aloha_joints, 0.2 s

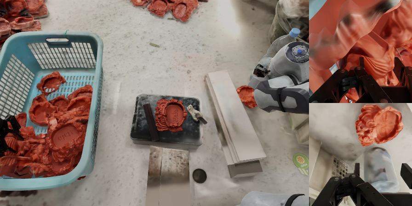R joints -33 -1 4 -144 -29 164 49, 486 -563 171, 26 -30 -92, 79 61 2, 67. L joints 0 8 21 -124 -7 115 140, 456 458 166, -23 -15 -96, 88 -46 -14, 48. Camera 84 26 954, 47 -11 -88, -24 -97 0
[0.002, 0.134, 0.359, -2.158, -0.126, 2.012, 2.447, 0.55, -0.573, -0.010, 0.072, -2.512, -0.506, 2.862, 0.860, 0.76]

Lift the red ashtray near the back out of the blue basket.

[0.003, 0.138, 0.359, -2.148, -0.125, 2.003, 2.446, 0.55, -0.572, -0.036, 0.072, -2.533, -0.464, 2.841, 0.819, 0.76]
